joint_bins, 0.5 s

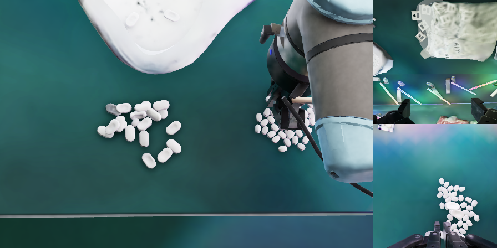R joints 95 -90 139 -138 -91 -83, 345 -142 30, -1 -2 -100, -100 3 1, 8. L joints 72 -126 112 -102 -82 -17, 371 362 418, 47 0 -88, -1 100 0, 87. Camera 96 41 790, 27 -8 -96, 0 -100 9

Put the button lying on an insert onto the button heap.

127 131 129 124 129 125 1 128 128 128 128 128 128 254
